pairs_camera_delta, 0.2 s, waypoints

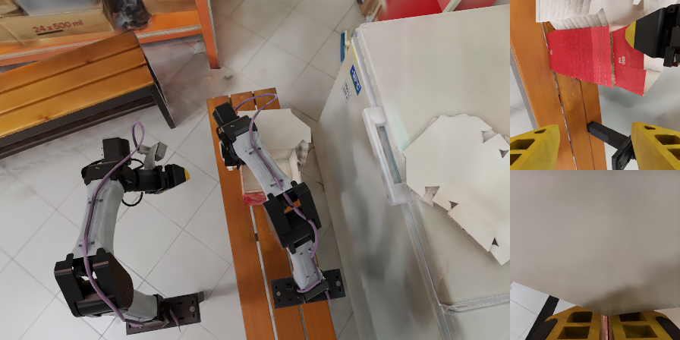R -44 -31 993, -2 24 97, 99 -11 5, 2. L -207 26 907, 72 0 69, 67 -27 -69, 50. Camera 1222, 0 -29 -96

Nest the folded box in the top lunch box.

R: position x=+0 y=-1 z=+10 rotation rx=+0.4 ry=+1.7 rz=+0.2 grip=-2 | L: position x=+0 y=+0 z=+0 rotation rx=-0.2 ry=-0.2 rz=+0.2 grip=+1
